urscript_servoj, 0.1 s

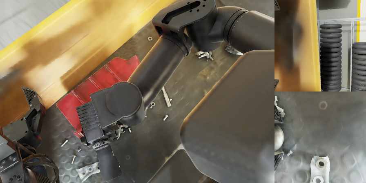R joints -74 -8 103 -104 24 32 82, 309 101 17, 8 -2 -100, 37 93 1, 48. L joints 2 9 13 -157 22 75 -1, 485 225 270, 95 -16 -28, -16 -99 2, 103. Camera 117 129 789, 29 -27 -92, -67 -74 0
servoj([-1.2899, -0.1314, 1.7944, -1.8197, 0.4132, 0.5625, 1.4246]) # right
rq_move(136) # right
servoj([0.0270, 0.1630, 0.2246, -2.7379, 0.3896, 1.3095, -0.0234]) # left
rq_move(0) # left

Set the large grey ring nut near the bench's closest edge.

servoj([-1.2875, -0.1339, 1.7940, -1.8167, 0.4081, 0.5549, 1.4268]) # right
rq_move(243) # right
